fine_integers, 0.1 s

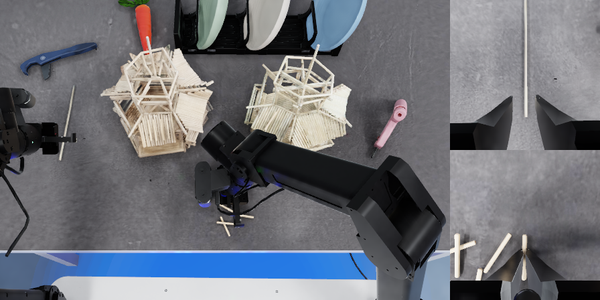R 249 -6 13, -1 21 -98, 100 7 1, 3. L 349 364 85, 48 -1 -87, -1 -100 0, 21. Camera -3 10 848, 39 -2 -92, 0 -100 2
24924,-600,1275,-20304,-21823,-2276,303,34885,36410,8476,30366,-78,7856,2098

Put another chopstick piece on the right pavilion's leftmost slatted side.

24757,-768,1111,-20382,-21774,-2132,0,34870,36414,8475,30363,-92,7851,2184
